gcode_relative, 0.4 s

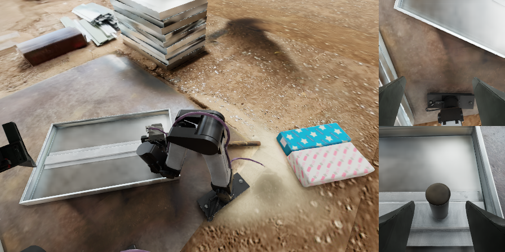R 349 -123 46, 90 -38 -21, -39 -92 -2, 68. L 274 271 316, 47 1 -88, 0 -100 -1, 87. Camera -115 9 714, 53 -35 -78, -55 -84 0

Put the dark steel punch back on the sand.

T1 G91 G1 X0.0 Y0.0 Z0.0 A0.0 B0.0 C0.0 S27.7
